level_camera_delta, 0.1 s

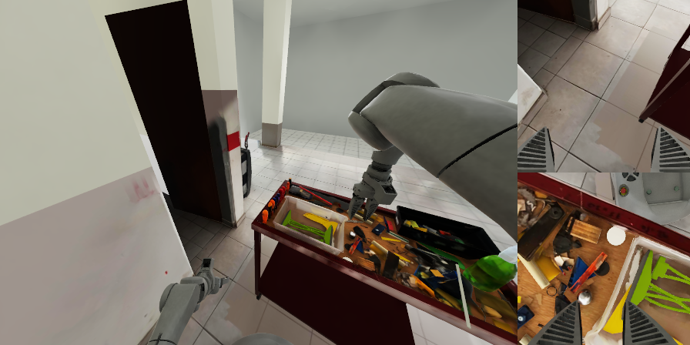R 434 489 475, 0 100 0, -99 0 11, 50. L -213 844 393, -1 86 51, 100 0 2, 119. Base. Camera 663, 0 49 87, 100 0 0

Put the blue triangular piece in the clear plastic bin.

R500500500500500500499 L500500500500500500500 B510500507
